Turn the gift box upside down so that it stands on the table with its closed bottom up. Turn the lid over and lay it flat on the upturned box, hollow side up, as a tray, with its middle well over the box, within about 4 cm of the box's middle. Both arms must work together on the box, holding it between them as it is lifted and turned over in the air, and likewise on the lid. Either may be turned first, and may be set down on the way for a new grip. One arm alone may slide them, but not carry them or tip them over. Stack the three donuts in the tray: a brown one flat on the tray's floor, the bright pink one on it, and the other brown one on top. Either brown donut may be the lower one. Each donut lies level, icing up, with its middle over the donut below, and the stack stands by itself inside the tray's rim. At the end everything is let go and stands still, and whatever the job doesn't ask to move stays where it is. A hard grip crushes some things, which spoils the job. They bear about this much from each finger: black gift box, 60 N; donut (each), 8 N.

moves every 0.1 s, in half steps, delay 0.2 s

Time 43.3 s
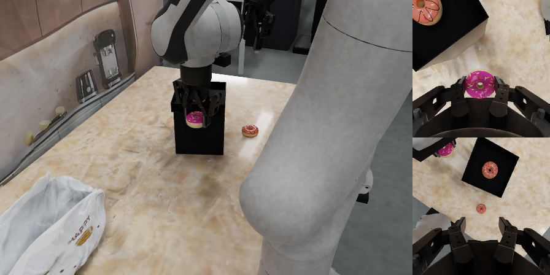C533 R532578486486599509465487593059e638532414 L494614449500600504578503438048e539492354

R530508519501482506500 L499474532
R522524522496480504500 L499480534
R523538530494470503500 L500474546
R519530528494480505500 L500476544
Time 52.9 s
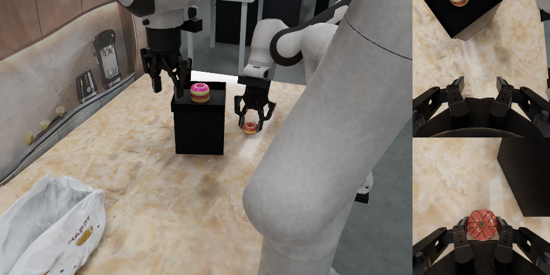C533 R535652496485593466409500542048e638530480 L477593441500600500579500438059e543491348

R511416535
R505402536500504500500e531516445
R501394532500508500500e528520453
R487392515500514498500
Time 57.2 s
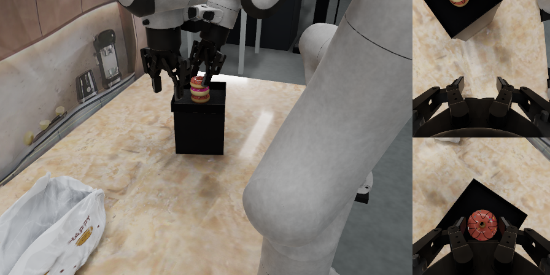C533 R494606486468593481448500585059e627517479 L477593441500600500579500438059e543491348

R512436525
R522426548e534536501
R530420568e532536501
R532424567
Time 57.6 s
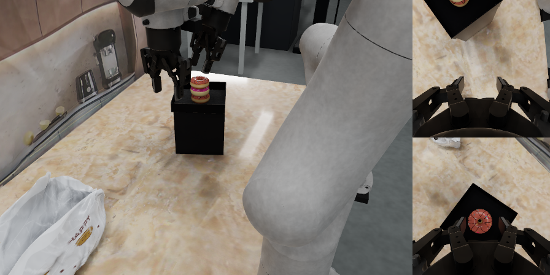C533 R495595490468593482449499586059e631520478 L477593441500600500579500438059e543491348

R517458537
R505488508
R497506488
R498502496
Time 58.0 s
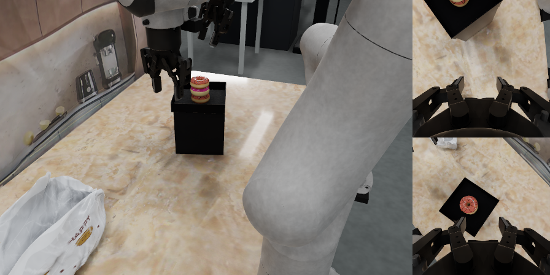C533 R500583501468593481448500586059e635524478 L477593441500600500579500438059e543491348

hold
hold
hold
hold
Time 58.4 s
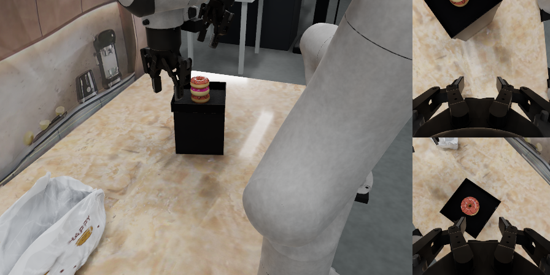C533 R500583500468593481448500586059e635524478 L477593441500600500579500438059e543491348

hold
hold
hold
hold
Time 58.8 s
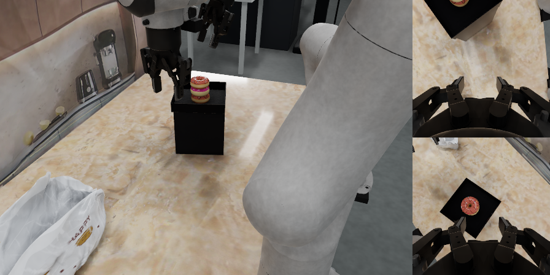C533 R500583500468593481448500585059e635524478 L477593441500600500579500438059e543491348

hold
hold
hold
hold
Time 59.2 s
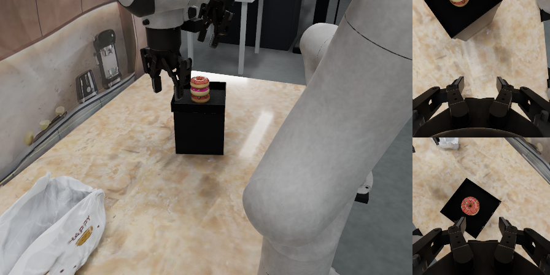C533 R500583500468593480448500585059e635524478 L477593441500600500579500438059e543491348

hold
hold
hold
hold
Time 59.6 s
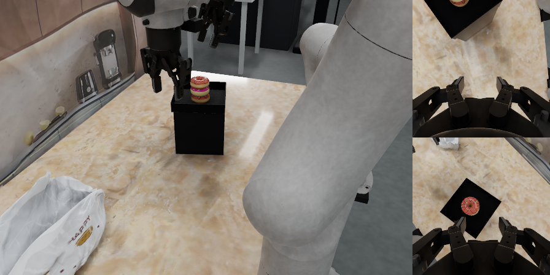C533 R500583500468593480448500585059e635524478 L477593441500600500579500438059e543491348

done
